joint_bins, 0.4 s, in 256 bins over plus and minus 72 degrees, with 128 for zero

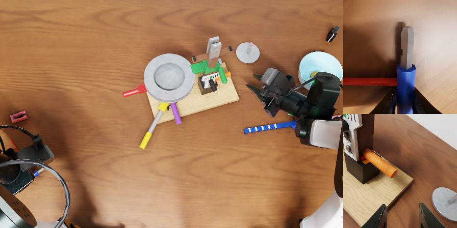R joints -7 110 39 38 -53 -43, 412 -177 81, 62 71 -33, 78 -57 25, 27. L joints 43 96 46 -45 1 94, 165 413 15, -4 -5 -100, -77 -64 6, 14. Camera 35 35 898, 33 1 -94, 1 -100 0

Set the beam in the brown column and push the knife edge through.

128 128 128 128 128 128 76 128 125 131 122 128 127 0
